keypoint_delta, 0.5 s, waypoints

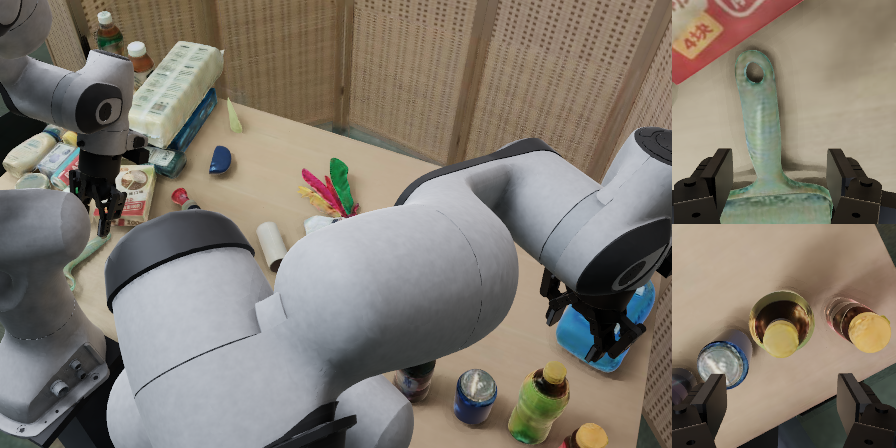R 317 740 466, 0 100 0, 57 0 -82, 58. L -470 951 850, -23 87 -43, 83 -5 -56, 50. Camera 1023, 0 75 67, 100 0 0

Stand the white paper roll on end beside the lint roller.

R500500500503500497498500504 L607461528493471460586536527
